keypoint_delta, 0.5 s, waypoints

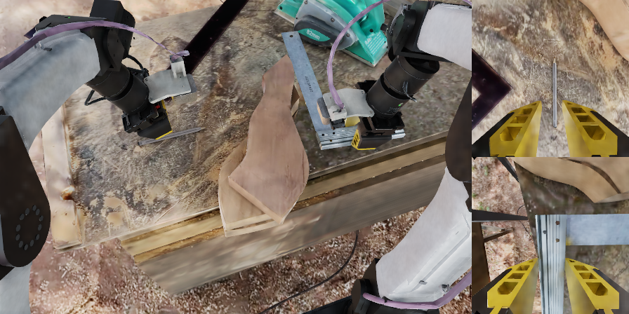R 228 544 355, -21 98 -2, -18 -1 98, 36. L -128 543 377, 37 92 13, 31 1 -95, 29. Camera 595, 1 87 48, 100 -1 0

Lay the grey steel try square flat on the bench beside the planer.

R500526499493499534506500463 L503502501507496501511497493
